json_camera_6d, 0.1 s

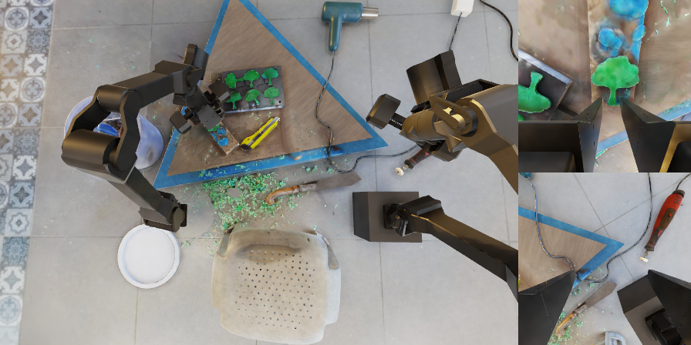R 333 -98 542, 18 -10 98, 86 49 -11, 86. L -168 -185 741, 5 10 99, -78 62 -3, 21. Camera 796, -5 -10 -99
{"right": {"position": [0.333, -0.098, 0.542], "rotation": [0.472, -0.864, -0.174, 0.863, 0.493, -0.111], "gripper": 0.086}, "left": {"position": [-0.168, -0.185, 0.741], "rotation": [0.622, 0.775, -0.114, -0.782, 0.623, -0.025], "gripper": 0.021}}

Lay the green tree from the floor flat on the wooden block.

{"right": {"position": [0.333, -0.098, 0.542], "rotation": [0.471, -0.865, -0.175, 0.863, 0.492, -0.111], "gripper": 0.086}, "left": {"position": [-0.171, -0.188, 0.706], "rotation": [0.622, 0.775, -0.114, -0.782, 0.623, -0.027], "gripper": 0.061}}
